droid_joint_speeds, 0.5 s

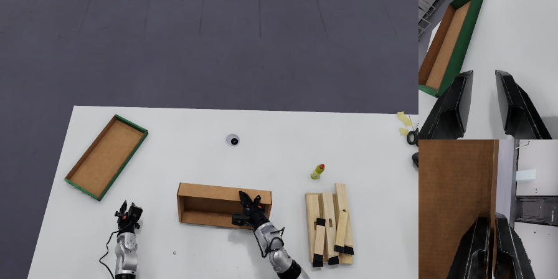R joints -13 -25 28 -32 -58 25 43, 339 -47 148, 84 42 -35, 40 -2 92, 3. L joints 5 48 -2 4 -8 16 -5, 333 338 53, 88 16 -44, -15 -80 -59, 23. Camera 42 37 1137, 45 2 -89, 1 -100 -2

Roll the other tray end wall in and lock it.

[-0.39, -0.09, -0.27, 0.36, 0.59, 0.16, 0.84, 1.00, -0.54, 0.19, -0.55, 0.32, 0.51, 0.59, -0.12, 0.72]
